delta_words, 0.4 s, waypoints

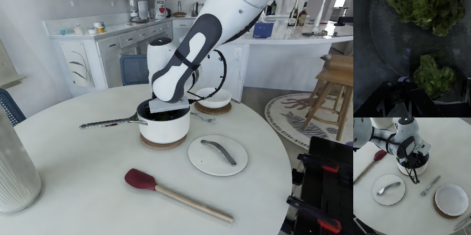R -70 419 671, -6 97 23, -97 0 -26, 53. Camera 445, -1 51 86, 100 2 0

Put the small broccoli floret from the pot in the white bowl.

R right 14 up 113 near 16 tipaway 0 close 40
